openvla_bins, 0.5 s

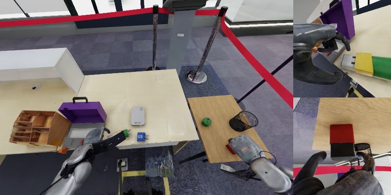R 448 235 515, 70 4 72, -46 -75 48, 64, tips 72 71 134, 63 153 132, 38 110 68, 21 117 74, -1 120 70. L -201 224 580, 27 48 83, 36 75 -55, 66, tips 54 -71 138, 46 -161 139, 17 -116 74, -1 -125 83, -22 -128 77. Camera 638, -3 -58 -82

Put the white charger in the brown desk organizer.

128 128 128 128 128 128 166 128 128 128 128 128 128 128 128 128 128 128 128 128 128 128 130 132 136 128 128 128 172 128 128 128 128 128 128 128 128 128 128 128 128 128 128 128
